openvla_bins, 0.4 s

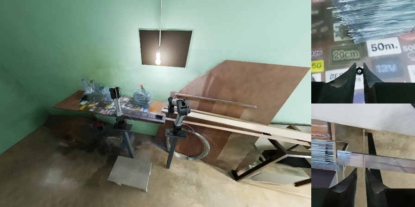R 187 141 1223, 1 51 86, 99 9 -6, 13. L -657 -83 1453, -85 12 51, 35 -59 73, 11. Camera 934, 0 -77 -63

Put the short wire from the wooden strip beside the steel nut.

128 143 138 126 129 127 49 161 138 99 121 161 142 0
